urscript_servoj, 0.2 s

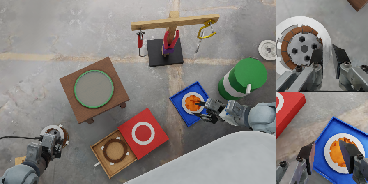R joints -56 16 -55 99 43 16 11, 211 -269 107, 47 44 -77, 68 -73 0, 39. L joints 18 -23 83 -91 -66 -1 -4, 320 293 75, 38 -33 -86, -60 -80 4, 14. Camera 123 30 1200, 22 -10 -97, -40 -92 0
servoj([-0.9734, 0.2810, -0.9677, 1.7197, 0.7524, 0.2800, 0.1845]) # right
rq_move(156) # right
servoj([0.3061, -0.4089, 1.4405, -1.5809, -1.1469, -0.0197, -0.0773]) # left
rq_move(221) # left

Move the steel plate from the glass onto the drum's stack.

rq_move(155) # right
servoj([0.3158, -0.4276, 1.4419, -1.5569, -1.1522, -0.0342, -0.0757]) # left
rq_move(255) # left
